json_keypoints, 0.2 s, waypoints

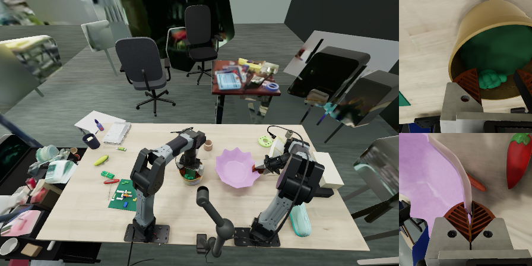R 283 -277 98, 5 66 -75, -10 -74 -67, 5. L 263 66 85, -20 5 -98, -26 -97 1, 56. Camera -130 -7 877, 66 3 -75, 3 -100 -1
{"right": {"points": [277.2, -357.2, 187.0, 284.6, -268.2, 105.8, 282.1, -286.6, 89.3]}, "left": {"points": [287.3, 60.6, 202.5, 253.1, 29.4, 85.4, 273.1, 103.1, 84.8]}}

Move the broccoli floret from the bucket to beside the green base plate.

{"right": {"points": [277.3, -356.9, 187.0, 284.4, -269.8, 104.2, 282.5, -284.6, 90.9]}, "left": {"points": [283.5, 63.5, 193.4, 247.2, 34.3, 76.3, 267.9, 108.0, 76.6]}}
